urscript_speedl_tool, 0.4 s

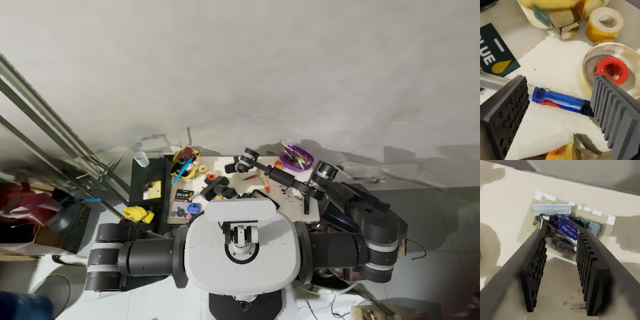R -46 1253 705, -14 84 52, 97 1 23, 22. L -203 1255 586, -48 73 48, 70 -1 72, 45. Camera 1327, -2 86 51, 100 2 0

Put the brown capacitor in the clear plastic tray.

speedl(in_tool([-0.163, 0.226, -0.078, 0.45, -0.05, -0.79]), a=5) # right
rq_move(185) # right
speedl(in_tool([0.000, 0.000, 0.000, 0.00, 0.00, 0.00]), a=5) # left
rq_move(118) # left
